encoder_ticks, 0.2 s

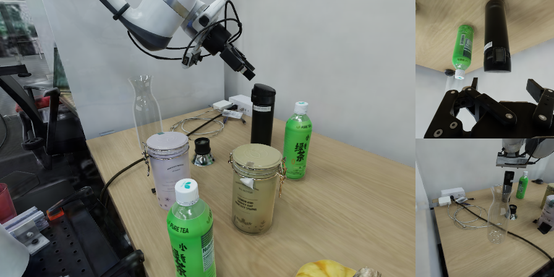R joints 66 30 -61 -120 -38 153 96, 665 3 255, 44 -57 -69, 79 61 0, 88. Camera 126 -414 394, 58 68 -44, 74 -67 -5
2799,2388,1349,680,1618,3792,3142,88

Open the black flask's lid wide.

2752,2428,1375,694,1636,3825,3139,88
